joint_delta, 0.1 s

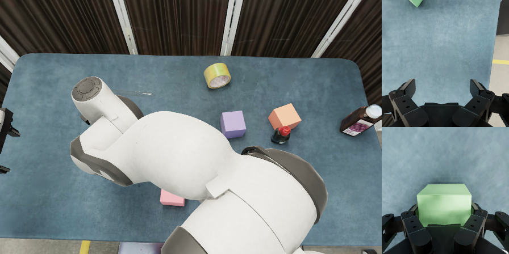R joints 32 41 12 -98 -11 136 -46, 489 203 52, -2 -1 -100, 78 -63 -1, 68. L joints 8 -18 16 -145 6 128 65, 387 430 246, -1 0 -100, -100 -1 1, 85. Camera 206 -26 869, 38 1 -92, 2 -100 0

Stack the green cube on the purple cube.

R482472501493506492489460
